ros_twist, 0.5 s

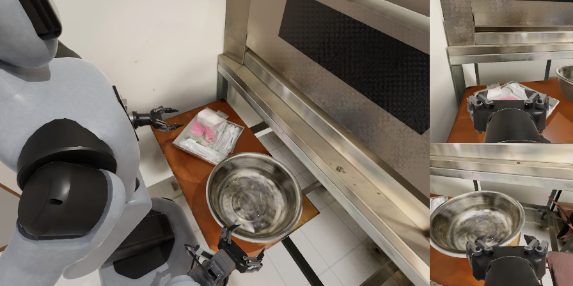R 297 -334 143, 79 21 -58, 27 -96 1, 90. L 300 206 149, 95 -16 -26, -16 -99 1, 90. Camera 121 -424 807, 30 53 -79, 88 -48 1

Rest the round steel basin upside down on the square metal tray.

right_twist: {linear: {x: -0.026, y: 0.053, z: 0.016}, angular: {x: -0.19, y: -0.27, z: 0.31}}
right_gripper: {position: 0.078}
left_twist: {linear: {x: -0.060, y: -0.001, z: -0.006}, angular: {x: 0.00, y: 0.03, z: 0.00}}
left_gripper: {position: 0.090}
